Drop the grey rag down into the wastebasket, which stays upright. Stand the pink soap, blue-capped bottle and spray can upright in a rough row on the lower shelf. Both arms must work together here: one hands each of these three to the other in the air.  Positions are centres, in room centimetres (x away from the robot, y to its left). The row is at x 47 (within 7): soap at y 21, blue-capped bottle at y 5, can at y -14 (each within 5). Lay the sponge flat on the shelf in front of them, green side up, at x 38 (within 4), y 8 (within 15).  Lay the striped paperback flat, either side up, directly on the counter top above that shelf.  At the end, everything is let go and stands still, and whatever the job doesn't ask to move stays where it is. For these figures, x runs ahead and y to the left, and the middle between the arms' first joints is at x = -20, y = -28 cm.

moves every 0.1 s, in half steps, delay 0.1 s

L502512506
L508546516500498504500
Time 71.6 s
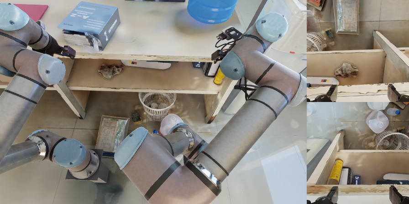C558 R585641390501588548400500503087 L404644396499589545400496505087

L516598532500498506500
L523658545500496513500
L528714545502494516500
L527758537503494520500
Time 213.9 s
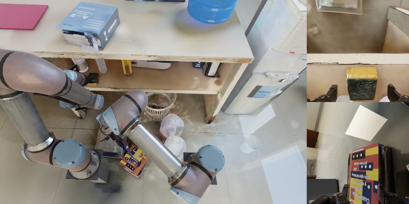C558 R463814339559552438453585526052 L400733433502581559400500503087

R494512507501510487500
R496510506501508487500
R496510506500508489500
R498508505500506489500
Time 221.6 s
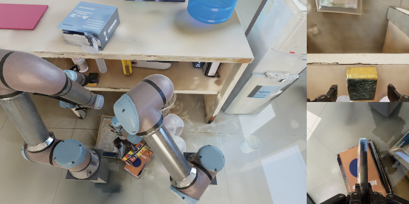C558 R474792334518596478440528575013 L400733433502581559400500503087

R505472502525502521490
R503480501516502513490
R501488502509500507490
R500492500504500505490
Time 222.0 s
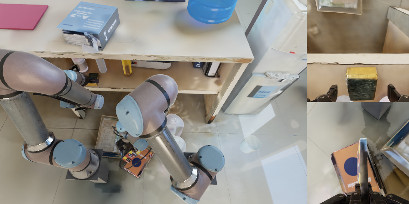C558 R475788334509599489439514578013 L400733433502581559400500503087

R498494501
R498496501
hold
hold
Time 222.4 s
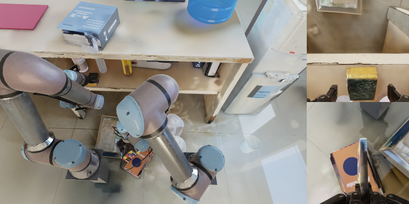C558 R475788334507599490439512578013 L400733433502581559400500503087

hold
R495488515506500500490
R479452557524498506490
R458392616550498513490
R436308678580500526490
R447326654570500523490
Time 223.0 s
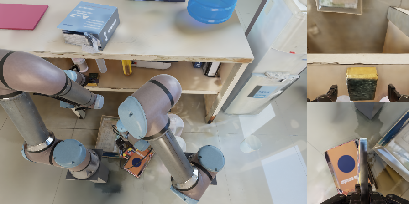C558 R472782340505600499438503578013 L400733433502581559400500503087

R445248685590506530490
R463300636570506523490
R472212658591514532490
R484270617572512526490
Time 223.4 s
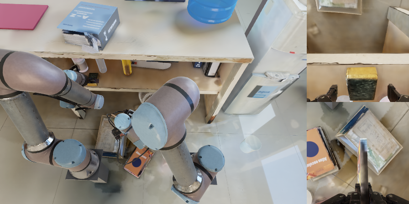C558 R465757361494594532440470575013 L400733433502581559400500503087

R505176628592522536490
R513242591571518529490
R515304563553514523490
R543234559568522532490
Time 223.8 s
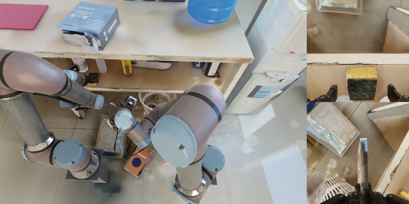C558 R464724376486577563451440563013 L400733433502581559400500503087

R538292539552518525490
R577198535572530539490
R568262522557524532490
R607208505567534543490
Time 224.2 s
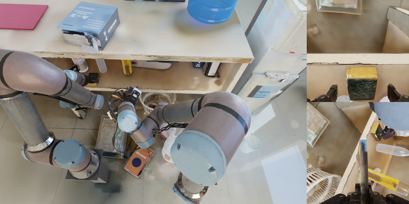C558 R469695382484557581464420549013 L400733433502581559400500503087

R588282497551526534490
R617260482556532541490
R627274469551532541490
R605326472540526532490
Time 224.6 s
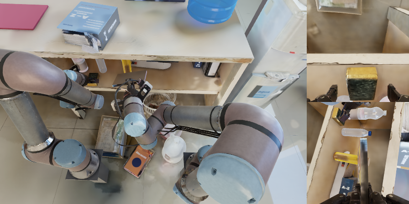C558 R481665383487533594483406531013 L400733433502581559400500503087

R589364471531522527490
R558418478519514516490
R535452485511508511490
R518476491507504506490
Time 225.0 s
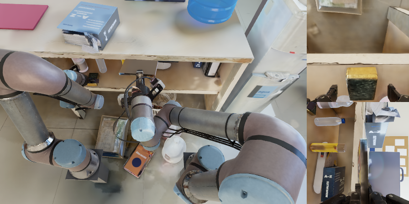C558 R492647379493518598497402518013 L400733433502581559400500503087

R509490495
R504496499
hold
hold
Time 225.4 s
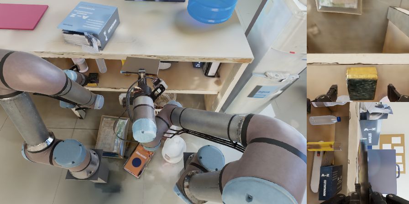C558 R493645379494515599499401515013 L400733433502581559400500503087

hold
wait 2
R497504510
R491508533501496502490
R485512568506492504490
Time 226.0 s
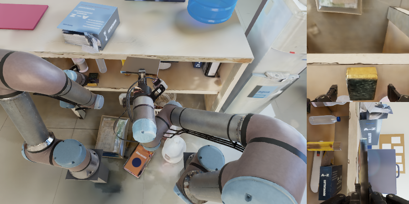C558 R493645379494515599499401515013 L400733433502581559400500503087

R484514606511488507490
R488514635517484506490
R499512650523482504490
R510508648527482503490
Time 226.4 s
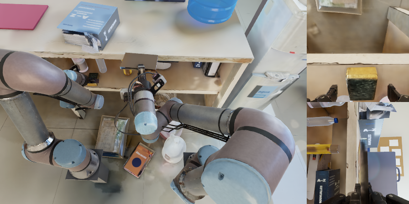C558 R492647387491513599500401513013 L400733433502581559400500503087

R519504632528484500490
R521500601523488498490
R516498566516492498490
R510498539510496498490
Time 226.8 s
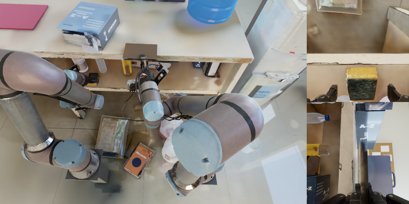C558 R493648405483502599501400502013 L400733433502581559400500503087

R506498521506498500490
R504498509
R502498506
R501496504
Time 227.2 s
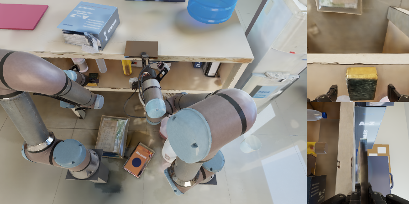C558 R494648409482499598500400499013 L400733433502581559400500503087

hold
hold
hold
hold
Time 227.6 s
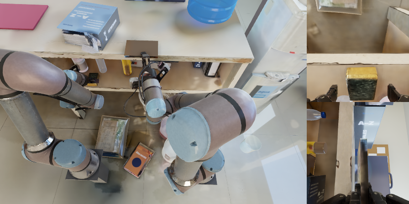C558 R494648409482498598500400498013 L400733433502581559400500503087

hold
R500506500
R500518504
R500524506
R500522506
R500518504
R501512502
R500508500
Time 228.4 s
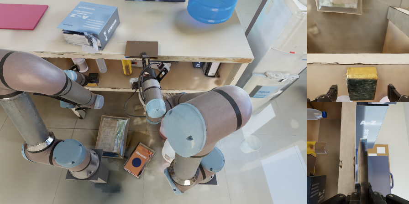C558 R494650410482498598500400498013 L400733433502581559400500503087

R500506500
R500504500
hold
hold
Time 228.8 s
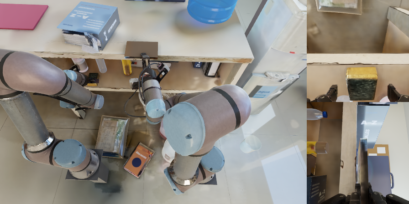C558 R494650410482498598500400498013 L400733433502581559400500503087

R501502497500500500532
R501502497500500500532
R501502497500500500532
R499502498500500500532
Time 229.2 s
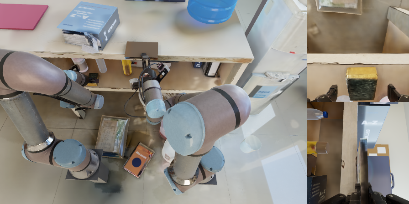C558 R494651410482498598500400498013 L400733433502581559400500503087

R496500489498504501526
R492500478497508499511
R487500466497514499500
R485498461497516499500
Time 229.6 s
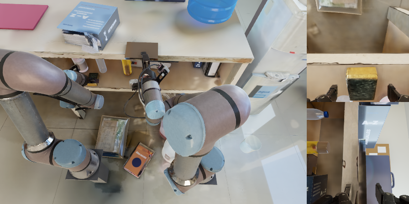C558 R494651409483499599500400499045 L400733433502581559400500503087

R484496457497518499500
R483496455497520499500
R486496463498516501500
R490488474487516499500
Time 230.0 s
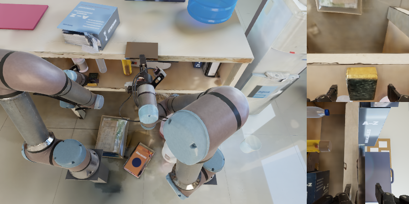C558 R492651404489500599500400500045 L400733433502581559400500503087

R493480488476514498500
R497472497465514498500
R499464503457514499500
R500462504455514500500
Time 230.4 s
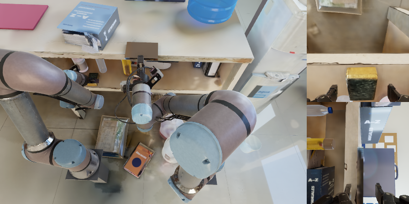C558 R491650402496508600499400508045 L400733433502581559400500503087

R502460506453514500500
R504468516464510501500
R503476525475508501500
R504484535485504501500
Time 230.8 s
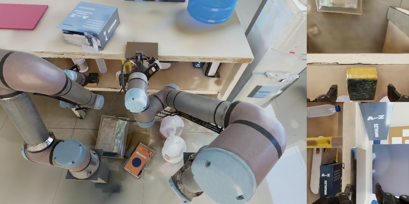C558 R491646403502527596500404527045 L400733433502581559400500503087

R503490542494502500500
R502492546
R501494549
R500496547
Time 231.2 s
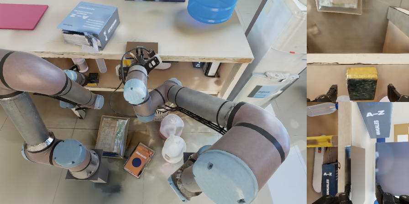C558 R492645407503531595501405531045 L400733433502581559400500503087

R500496547
R501496549
R501496549
R502496551
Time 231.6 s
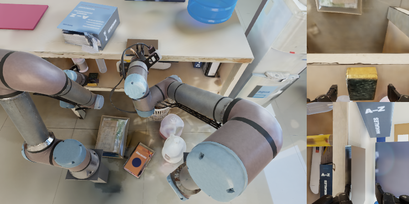C558 R492645413503531595501405531045 L400733433502581559400500503087

R502496551
R502496551
R501494549
R501492525
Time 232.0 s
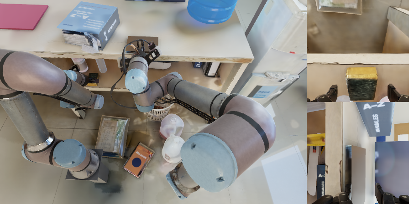C558 R492645419503531595501405531045 L400733433502581559400500503087

R499490503
R498488484
R499490479
R499480475
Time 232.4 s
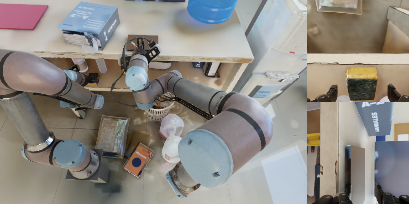C558 R492645421503531595501405531045 L400733433502581559400500503087

R498474473
R500468470
R500462470
R499458468
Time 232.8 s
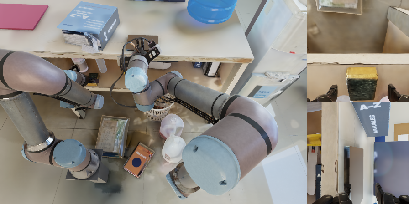C558 R492642417503531595501405531045 L400733433502581559400500503087

R499456468
R499454468
R499464475
R498474484
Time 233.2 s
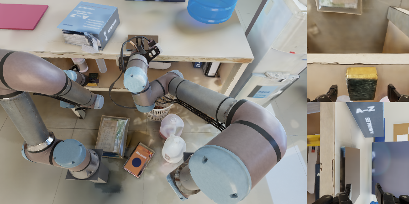C558 R492639414503531595500405531045 L400733433502581559400500503087

R498482490
R499488496
R499490498
R499492498
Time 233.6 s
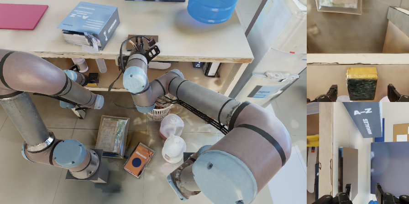C558 R492636412503531595500405531045 L400733433502581559400500503087

R499494498
R499496498
hold
hold
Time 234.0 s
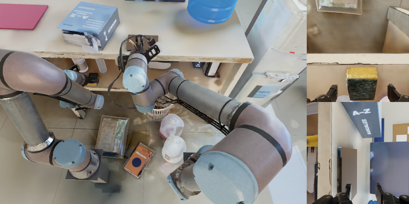C558 R492635412503531595501405531045 L400733433502581559400500503087

hold
hold
hold
hold
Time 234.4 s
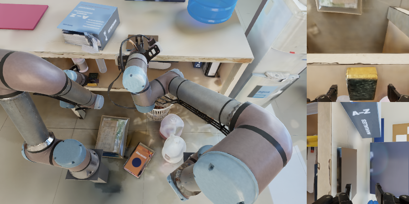C558 R492635412503531595501405531045 L400733433502581559400500503087

hold
hold
hold
hold
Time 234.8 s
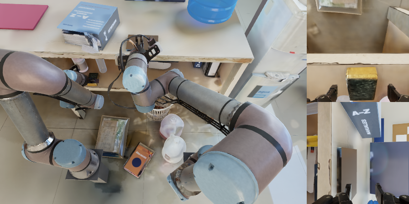C558 R492635412503531595501405531045 L400733433502581559400500503087

hold
hold
hold
hold
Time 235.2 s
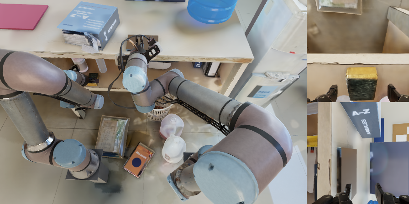C558 R492635412503531595501405531045 L400733433502581559400500503087

done
